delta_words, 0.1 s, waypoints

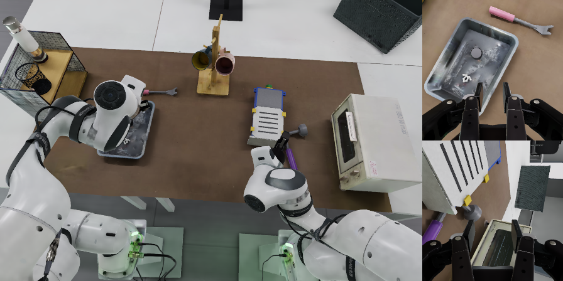R 288 868 404, 44 41 79, 21 -91 36, 50. L -279 794 472, -16 90 41, 93 0 37, 30. Camera 1045, 1 91 41, 100 -1 0

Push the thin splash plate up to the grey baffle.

R near 5 tipnear 1 open 1 L up 1 tipaway 0 close 1
